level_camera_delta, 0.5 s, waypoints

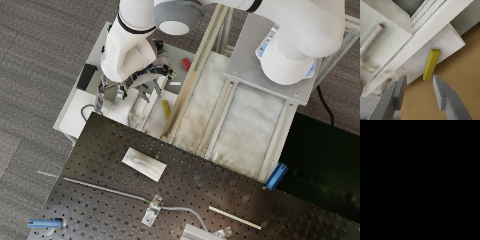R -99 1529 531, 29 85 -44, 93 -13 35, 38. Camera 1659, 0 96 28, 100 0 0

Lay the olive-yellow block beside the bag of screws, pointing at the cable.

R536530503505496507501
